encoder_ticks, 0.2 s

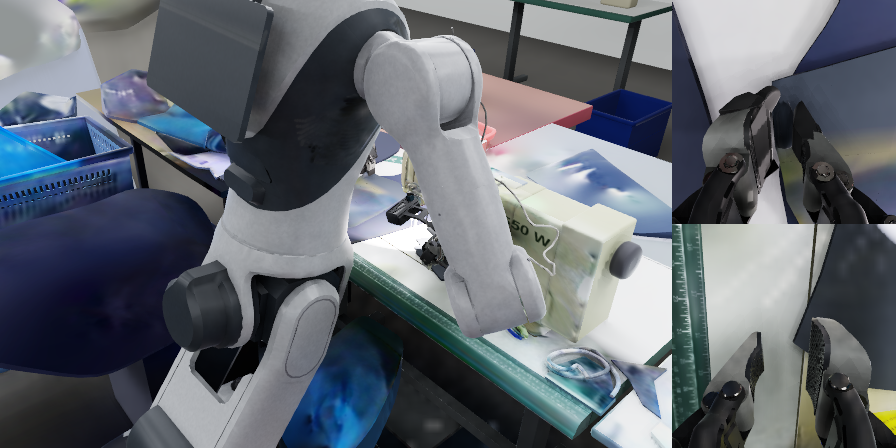R joints -86 -52 49 -116 -90 -42 45, 261 -66 56, 21 46 -86, 96 5 26, 28. L joints 57 -63 -75 -59 55 -7 -65, 486 386 26, 26 -7 -96, -4 -100 6, 8. Camera -574 -773 796, 54 67 -52, 78 -63 0
1073,1460,2609,731,1028,1576,2563,28,2697,1336,1194,1377,2670,1971,1312,8

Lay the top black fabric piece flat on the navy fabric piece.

1073,1460,2609,731,1028,1576,2563,28,2703,1339,1195,1373,2670,1960,1315,28
